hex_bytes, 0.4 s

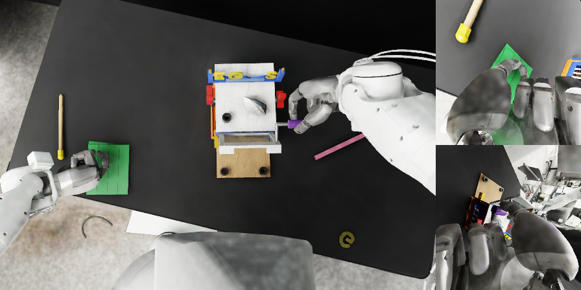R 176 790 167, -28 80 -53, 2 -55 -83, 16, tips -43 -82 195, -41 -106 195, -24 -78 96, -5 -82 91, 16 -87 80. L -332 974 126, 11 59 80, 99 -3 -12, 4, tips -39 88 190, -40 98 190, -25 77 99, -5 79 94, 14 83 85. Camera 1012, 0 99 15, 100 0 0

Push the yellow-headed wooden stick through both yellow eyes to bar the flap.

800800800800800800FFF80080080080080080080080080080080080080080080082E32E6BE9C97ED70DF59800800800800800800800800800800800800800800800
